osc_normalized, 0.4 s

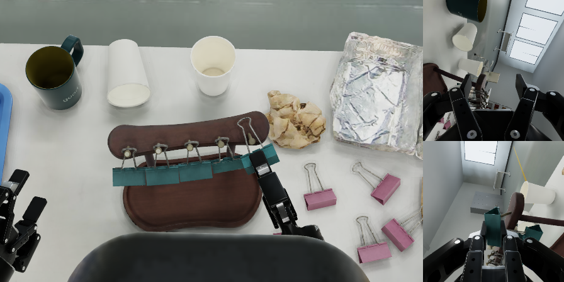R 367 -74 211, 92 39 -1, 5 -15 -99, 21. L 320 249 213, 92 -31 -22, 28 16 95, 67. Camera 48 -13 1149, 35 1 -94, 2 -100 0

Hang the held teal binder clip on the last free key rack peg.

[-0.044, -0.031, -0.053, 0.000, 0.000, 0.000, 1.00, 0.000, 0.000, 0.000, 0.000, 0.000, 0.000, -0.53]
